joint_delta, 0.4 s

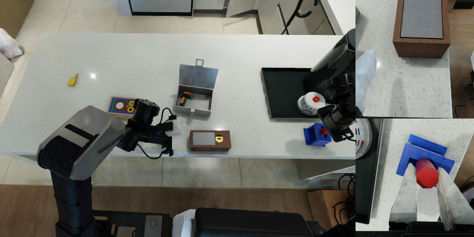R joints -5 113 -78 44 -19 69, 346 -411 84, 10 -33 -94, -96 -28 0, 19. L joints -23 119 -43 -27 -49 47, 302 64 51, 6 -86 -50, -100 -6 -1, 94. Camera 72 74 691, 43 2 -90, 4 -100 0

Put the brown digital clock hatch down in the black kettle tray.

R499496477528504499522 L461536470472520470501
